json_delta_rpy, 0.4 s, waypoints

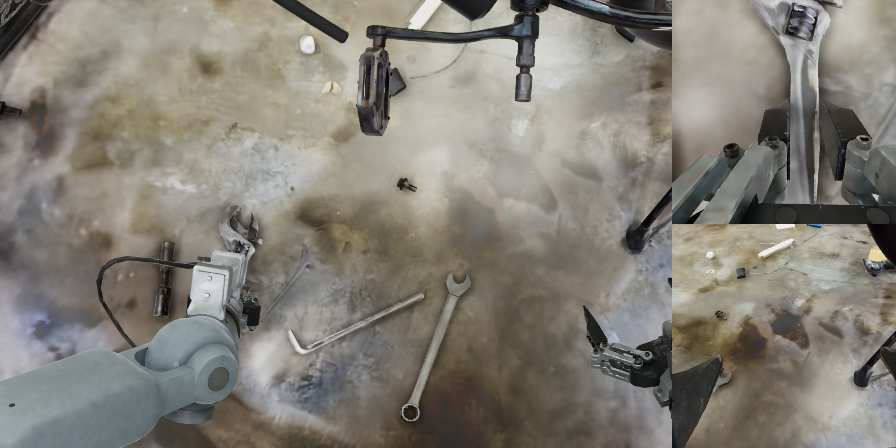R 299 -314 241, 78 25 -57, 30 -95 0, 101. L 337 144 14, 42 -6 -91, -14 -99 0, 19. Camera 136 9 1332, 21 0 -98, 1 -100 0

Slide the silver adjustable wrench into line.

{"left": {"position": {"x": -0.5, "y": -1.0, "z": 0.2}, "rotation": {"roll": -0.1, "pitch": 0.0, "yaw": -0.1}, "grip": 0.43}}
